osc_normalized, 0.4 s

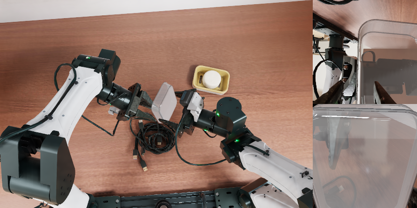R 277 -23 150, 47 84 -26, 87 -49 -1, 90. L 253 28 171, -34 -79 -51, 93 -36 -5, 28. Camera 72 30 786, 32 -2 -95, -7 -100 0

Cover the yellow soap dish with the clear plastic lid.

[-0.002, -0.169, 0.027, -0.096, 0.009, -0.051, -0.79, 0.097, 0.228, 0.055, 0.003, 0.001, -0.005, 0.40]
